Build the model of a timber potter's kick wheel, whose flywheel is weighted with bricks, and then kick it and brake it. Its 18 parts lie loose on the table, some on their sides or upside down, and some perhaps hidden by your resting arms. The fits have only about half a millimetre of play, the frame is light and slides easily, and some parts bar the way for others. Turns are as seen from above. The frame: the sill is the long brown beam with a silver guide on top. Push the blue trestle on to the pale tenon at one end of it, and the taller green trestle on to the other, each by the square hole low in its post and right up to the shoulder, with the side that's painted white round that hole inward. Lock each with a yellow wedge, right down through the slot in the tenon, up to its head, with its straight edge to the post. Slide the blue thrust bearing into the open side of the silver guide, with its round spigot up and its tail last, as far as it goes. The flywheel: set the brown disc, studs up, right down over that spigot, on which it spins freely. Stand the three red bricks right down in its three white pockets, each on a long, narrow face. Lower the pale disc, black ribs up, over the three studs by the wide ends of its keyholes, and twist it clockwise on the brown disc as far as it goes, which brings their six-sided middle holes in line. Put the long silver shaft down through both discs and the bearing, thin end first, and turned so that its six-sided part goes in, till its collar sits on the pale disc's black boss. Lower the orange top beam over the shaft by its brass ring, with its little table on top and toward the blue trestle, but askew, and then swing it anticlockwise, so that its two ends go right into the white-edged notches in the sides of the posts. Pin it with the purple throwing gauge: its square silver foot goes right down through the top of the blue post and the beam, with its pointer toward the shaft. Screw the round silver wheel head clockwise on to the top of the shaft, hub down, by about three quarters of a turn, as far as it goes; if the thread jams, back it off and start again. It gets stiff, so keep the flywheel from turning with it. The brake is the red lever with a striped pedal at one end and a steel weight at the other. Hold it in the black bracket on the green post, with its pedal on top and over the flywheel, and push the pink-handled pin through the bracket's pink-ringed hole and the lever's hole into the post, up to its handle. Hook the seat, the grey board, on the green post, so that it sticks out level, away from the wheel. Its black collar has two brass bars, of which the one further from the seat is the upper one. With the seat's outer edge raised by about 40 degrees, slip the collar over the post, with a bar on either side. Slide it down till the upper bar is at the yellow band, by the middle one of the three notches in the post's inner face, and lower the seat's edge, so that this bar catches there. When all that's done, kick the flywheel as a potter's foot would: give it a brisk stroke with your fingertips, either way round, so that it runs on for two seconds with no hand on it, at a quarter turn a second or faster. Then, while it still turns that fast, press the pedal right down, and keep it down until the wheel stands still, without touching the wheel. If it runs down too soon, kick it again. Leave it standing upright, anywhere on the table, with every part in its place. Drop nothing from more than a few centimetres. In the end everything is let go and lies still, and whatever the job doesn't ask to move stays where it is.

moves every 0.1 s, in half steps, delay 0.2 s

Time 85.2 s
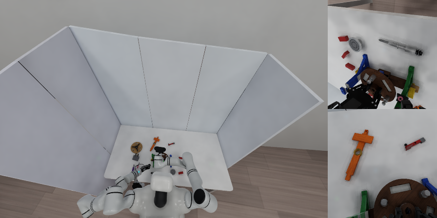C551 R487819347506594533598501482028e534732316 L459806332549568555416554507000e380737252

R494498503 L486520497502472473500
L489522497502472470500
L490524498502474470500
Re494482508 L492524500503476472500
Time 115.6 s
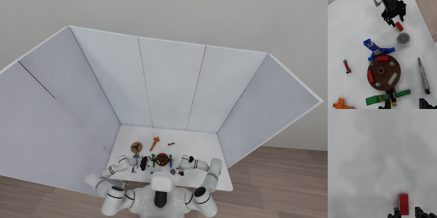C551 R531829320499600500517500401033e580732304 L460793334541588524475536410057e382733287

R497514500
R499512499
R500512500
R499514499
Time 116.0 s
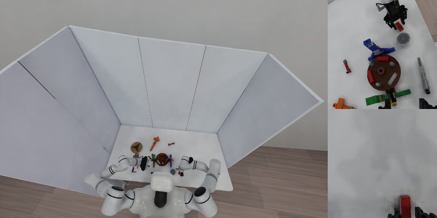C551 R530832320499600500517500401033e579734303 L460793334541588524475536410057e382733287

R500514500
R500514500
R500508500
R497504500501500501490
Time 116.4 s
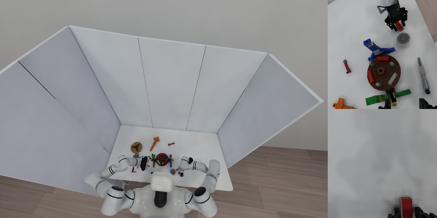C551 R530835320499600500517500401033e578735302 L460793334541588524475536410057e382733287

R500504500501500501490
R499502499500500500471
R500500500500500500476
R500500500500500500482
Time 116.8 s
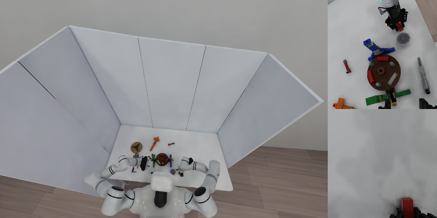C551 R530836320499600500517500401019e579736302 L460793334541588524475536410057e382732288

R500500500500500500482
R500500500500500500482
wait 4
R499466501500496503490 L514476503486498497500
R494434503501492507490 L525452506470496495500
R491428511504484516490 L542442518469498497500
R490440513504478521490 L552450519467498498500
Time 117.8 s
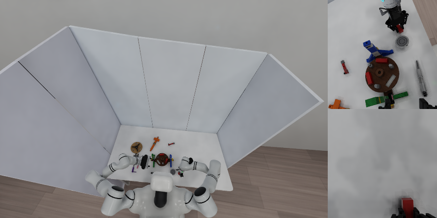C551 R529830319495600500520501402019e581733302 L462789335543589515477527406057e385729295

R486446514505478523490 L561460522467498498500
R480448514507478524490 L565466521467498498500
R489468508504488516490 L545480512480500500500
R487470510505490514490 L542490509479500501500
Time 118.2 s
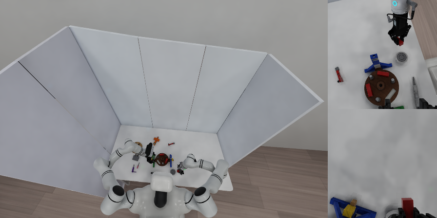C551 R524818321478598501537510408019e589725300 L473780339543590495480504402057e397722312

R473458512507480521490 L549494511469498502500
R466452519511478526490 L555508505472498502500
R469456519511480526490 L548528492476498501500
R466460517511480526490 L526524492487500501500
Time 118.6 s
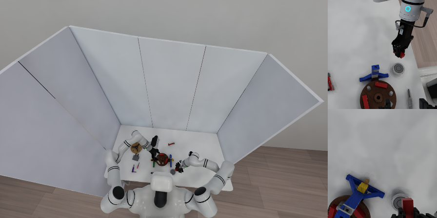C551 R520811324466594502546519413019e593722297 L481779342543588481482488402057e409718320

R463462519512480524490 L510506496
R460464519514480523490
R460464519515482524490
R459468518515482527490
